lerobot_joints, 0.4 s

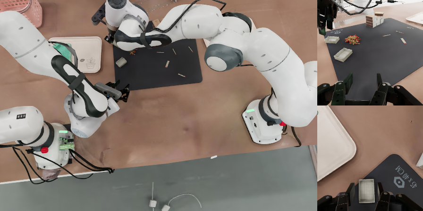R joints 51 64 8 -56 -12 137 10, 492 183 56, 20 24 -95, 78 -63 0, 48. L joints 7 42 -68 -166 145 97 -147, 221 152 50, 73 -46 -50, -53 -85 0, 50. Camera -163 3 1040, 25 -2 -97, -11 -99 -1
{"right_j1.pos": 50.8, "right_j2.pos": 64.2, "right_j3.pos": 8.0, "right_j4.pos": -55.7, "right_j5.pos": -11.5, "right_j6.pos": 136.7, "right_j7.pos": 9.7, "right_grip.pos": 55, "left_j1.pos": 6.7, "left_j2.pos": 42.0, "left_j3.pos": -67.6, "left_j4.pos": -166.5, "left_j5.pos": 145.5, "left_j6.pos": 97.3, "left_j7.pos": -146.6, "left_grip.pos": 57}

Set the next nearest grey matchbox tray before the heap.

{"right_j1.pos": 50.6, "right_j2.pos": 64.9, "right_j3.pos": 8.2, "right_j4.pos": -55.5, "right_j5.pos": -11.4, "right_j6.pos": 137.2, "right_j7.pos": 8.9, "right_grip.pos": 55, "left_j1.pos": 6.7, "left_j2.pos": 42.0, "left_j3.pos": -67.6, "left_j4.pos": -166.5, "left_j5.pos": 145.5, "left_j6.pos": 97.3, "left_j7.pos": -146.6, "left_grip.pos": 57}
